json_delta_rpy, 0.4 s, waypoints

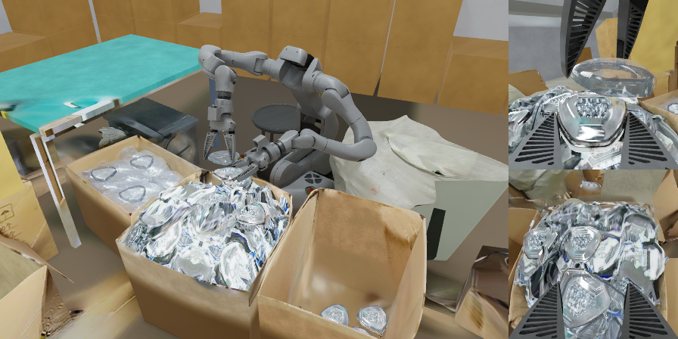R 607 80 707, 43 27 -86, 37 -92 -11, 110. L 573 117 625, 97 -19 -16, -22 -96 -19, 114. Camera 1476 1079 1552, -61 -56 -56, -68 73 0

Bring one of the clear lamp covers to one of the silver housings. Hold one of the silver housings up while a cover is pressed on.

{"right": {"position": {"x": 3.8, "y": 26.1, "z": -4.1}, "rotation": {"roll": -0.5, "pitch": 0.8, "yaw": -2.1}, "grip": 0.83}, "left": {"grip": 0.62}}
